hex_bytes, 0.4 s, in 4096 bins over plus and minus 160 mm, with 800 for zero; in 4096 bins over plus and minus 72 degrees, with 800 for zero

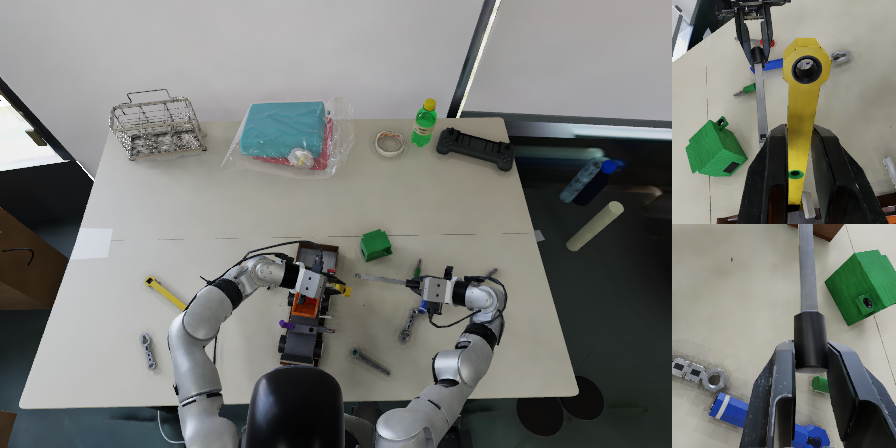R 189 926 348, -73 56 38, 14 -43 89, 18. L 13 873 321, 89 44 -5, -26 43 -86, 14. Camera 995, 1 88 48, 100 -1 0

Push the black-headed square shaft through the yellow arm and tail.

80E80D7927ED7E6808FFF800800800800800800FFF
